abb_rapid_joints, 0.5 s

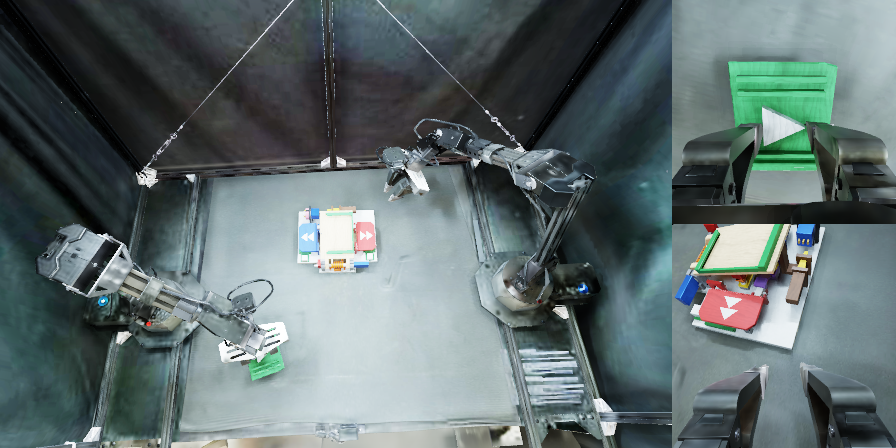R joints -61 15 19 48 61 -97, 276 -156 84, -25 59 -77, 96 24 -13, 27. L joints -24 1 36 0 54 -132, -131 202 50, 1 1 -100, 29 -96 -1, 35. Camera -269 8 1036, 44 -1 -90, -5 -100 -2
T_ROB_R: MoveAbsJ [-61.1,14.8,18.9,47.5,61.0,-97.0], vmax, fine, tool0;
T_ROB_R: g_MoveTo 26.8;
T_ROB_L: MoveAbsJ [-23.9,0.7,36.2,-0.3,54.4,-132.1], vmax, fine, tool0;
T_ROB_L: g_MoveTo 34.8;

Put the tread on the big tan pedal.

T_ROB_R: MoveAbsJ [-58.5,17.2,19.7,49.8,56.7,-98.5], vmax, fine, tool0;
T_ROB_R: g_MoveTo 0.0;
T_ROB_L: MoveAbsJ [-18.6,1.6,31.9,1.0,56.7,-124.9], vmax, fine, tool0;
T_ROB_L: g_MoveTo 0.0;
